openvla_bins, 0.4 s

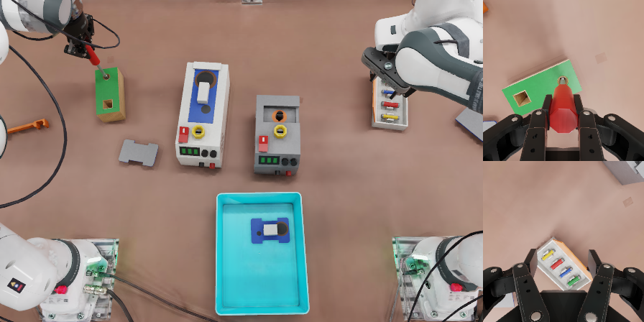R 365 -192 875, 2 32 95, -66 -71 25, 62. L -457 -328 1020, -10 28 95, 25 -92 30, 27. Camera 1054, -1 -32 -95

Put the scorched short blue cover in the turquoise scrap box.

128 128 128 128 128 128 182 128 128 128 128 128 128 0
